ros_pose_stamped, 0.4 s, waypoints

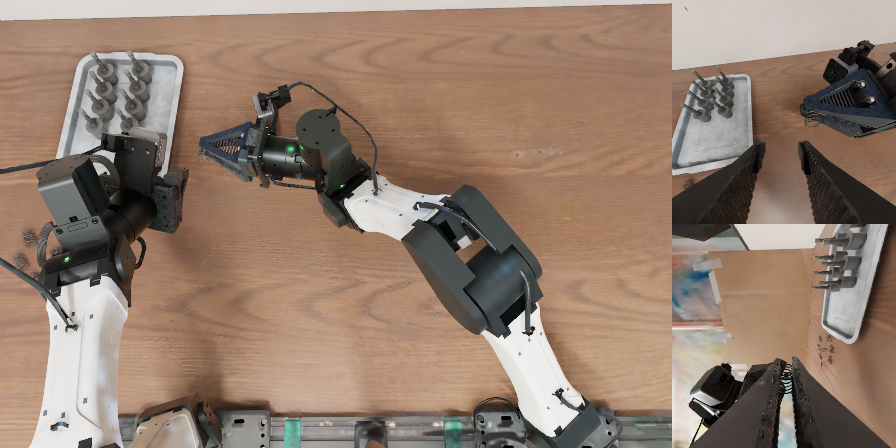R 399 228 169, 18 98 -1, -1 -1 -100, 15. L 352 280 182, 77 -21 -60, -26 -97 1, 32. Camera 24 24 895, 33 3 -94, -1 -100 -3
right_pose: {position: {x: 0.3990, y: 0.2281, z: 0.1688}, orientation: {x: -0.708, y: 0.068, z: -0.059, w: 0.700}}
right_gripper: {position: 0.0147}
left_pose: {position: {x: 0.3518, y: 0.2802, z: 0.1815}, orientation: {x: 0.887, y: -0.113, z: 0.442, w: 0.063}}
left_gripper: {position: 0.0319}

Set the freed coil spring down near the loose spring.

right_pose: {position: {x: 0.4108, y: 0.2452, z: 0.1799}, orientation: {x: -0.699, y: 0.073, z: -0.076, w: 0.707}}
right_gripper: {position: 0.0089}
left_pose: {position: {x: 0.3570, y: 0.2630, z: 0.1862}, orientation: {x: 0.888, y: -0.122, z: 0.439, w: 0.059}}
left_gripper: {position: 0.0315}
